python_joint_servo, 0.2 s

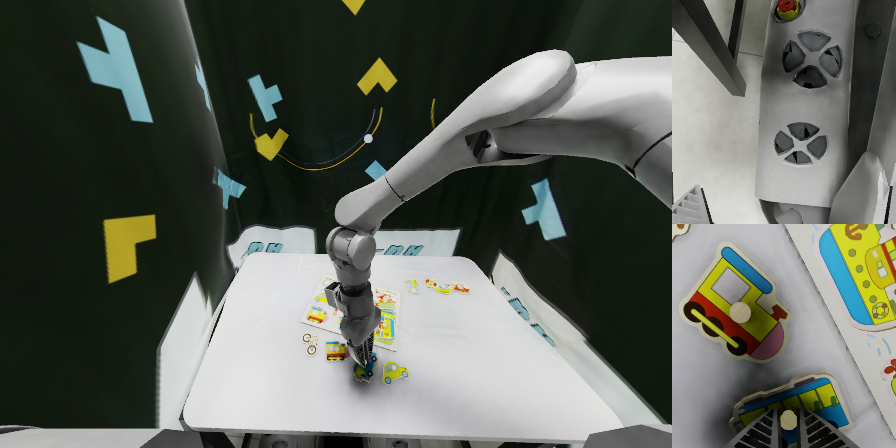R joints 43 -5 -137 -102 162 -46 -34, 166 -57 24, -14 -15 -98, 70 -71 0, 10. L joints 150 2 0 -146 -14 51 10, -117 216 -151, 24 -1 -97, 12 -99 4, 119. Base. Camera -118 24 598, 86 -1 -51, -1 -100 1
right.servo_j([0.759, -0.082, -2.393, -1.777, 2.829, -0.799, -0.589])
right.gripper.move(0.010)
left.servo_j([2.621, 0.029, -0.002, -2.540, -0.247, 0.883, 0.179])
left.gripper.move(0.119)
base.move(0.000, 0.000, 0.000)

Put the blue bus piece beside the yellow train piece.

right.gripper.move(0.030)
